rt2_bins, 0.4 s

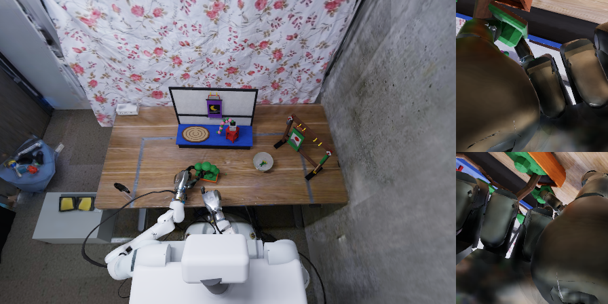R 356 77 98, 49 29 -82, -84 -9 -53, 48, tips -3 -142 241, -1 -201 242, 9 -149 145, 31 -152 139, 49 -153 126. L 503 124 70, 54 -71 -46, 84 51 20, 18, tips -31 158 223, -31 187 222, -17 159 128, 3 162 122, 21 171 111. Camera -80 -21 1379, 48 -2 -88, -2 -100 1

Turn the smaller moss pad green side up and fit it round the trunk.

0 128 128 128 128 128 128 119 128 128 128 128 128 128 128 128 128 128 128 128 128 128 128 128 127 127 128 127 128 255 128 128 128 128 128 128 128 128 128 128 128 128 128 128 128
